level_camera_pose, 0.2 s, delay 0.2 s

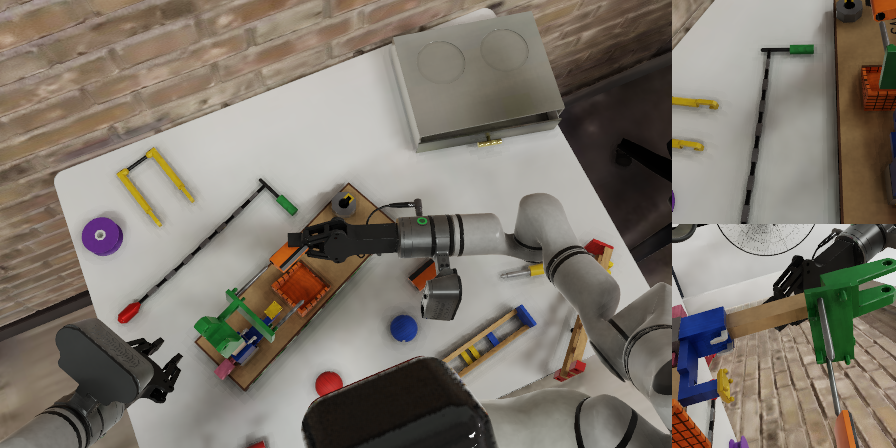R -55 839 212, -100 1 -5, -2 -97 24, 10. L -225 852 65, 24 87 44, 77 11 -63, 25. Camera 990, 0 96 27, 100 0 0
R486710303400501495498403524010 L444713266524587544577511437025

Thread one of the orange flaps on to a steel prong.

R485709302400501495498403524000
